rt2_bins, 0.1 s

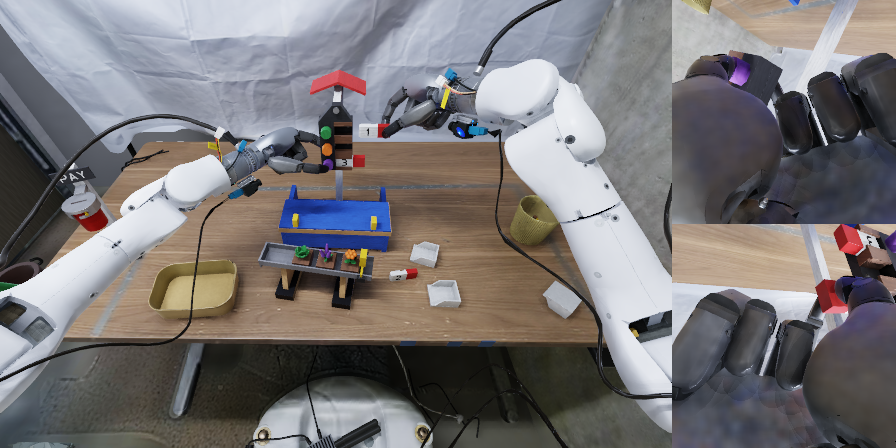R 603 -59 290, 3 48 -88, -99 14 4, 10, tips -64 -155 216, -64 -173 217, -31 -144 124, -10 -148 122, 4 -150 110. L 602 61 212, -2 -87 -50, 100 -2 1, 38, tips -53 138 227, -52 187 228, -23 143 133, -4 147 129, 10 155 118. Camera 42 15 612, 69 3 -73, 3 -100 -1

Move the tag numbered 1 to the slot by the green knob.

0 128 129 129 128 128 128 255 128 128 128 128 128 128 128 128 128 128 128 128 128 128 128 128 128 128 128 128 128 187 128 128 128 128 128 128 128 128 128 128 128 128 128 128 128
